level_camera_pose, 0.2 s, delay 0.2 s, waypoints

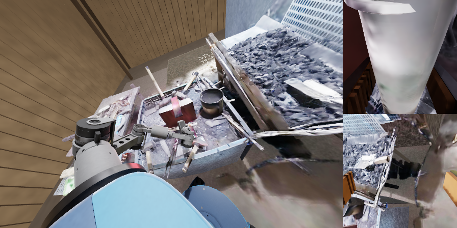R 511 144 -238, 53 62 58, 27 53 -80, 68. L -188 737 485, -38 69 62, 8 69 -72, 34. Base. Head 47 58. Camera 833, -27 71 65, 94 35 0
R628536190553562558527553420068 L453684371462569562508569428034 B500500500 E500500

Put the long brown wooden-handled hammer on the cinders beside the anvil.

R628536190553562558527553419068 L447683372465561571509578438000 B500500501 E499500
